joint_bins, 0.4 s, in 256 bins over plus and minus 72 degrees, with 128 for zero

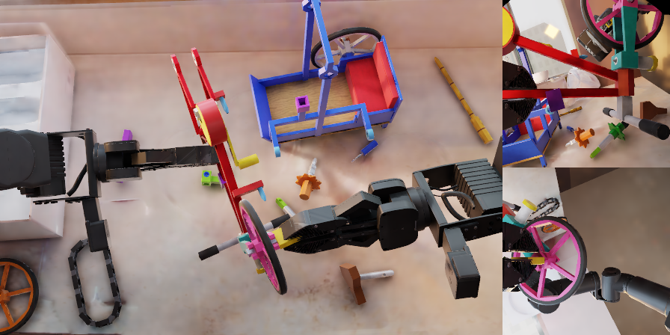R joints -44 -46 69 -75 18 -73 6, 304 -7 229, -21 98 -6, 45 15 88, 9. L joints -39 47 -48 -74 -86 -53 43, 437 103 158, 13 -98 -17, 25 20 -95, 12. Camera 159 0 909, 32 6 -94, 2 -100 -6

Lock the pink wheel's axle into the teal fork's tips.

150 136 85 117 204 127 73 0 128 128 128 128 128 128 128 0
